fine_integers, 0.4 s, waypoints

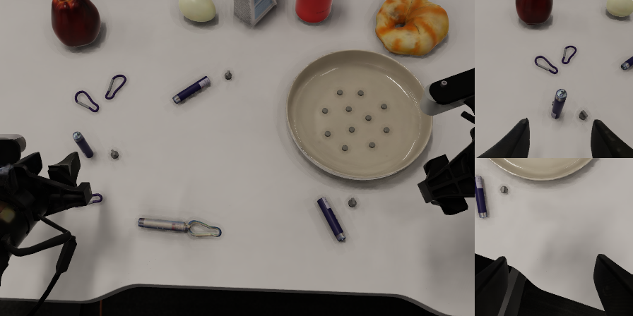R 221 -219 174, 18 5 -98, 40 -91 2, 62. L 246 252 102, 79 -7 -60, 0 -99 12, 43. Camera -9 -8 715, 41 5 -91, 7 -100 -2
22141,-21935,17375,-30454,-6447,-2938,6240,24641,25195,10160,27230,853,13464,4319

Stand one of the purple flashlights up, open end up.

28361,-16335,12568,-30342,-8197,-268,4574,26657,24221,7323,28360,2155,15364,3748
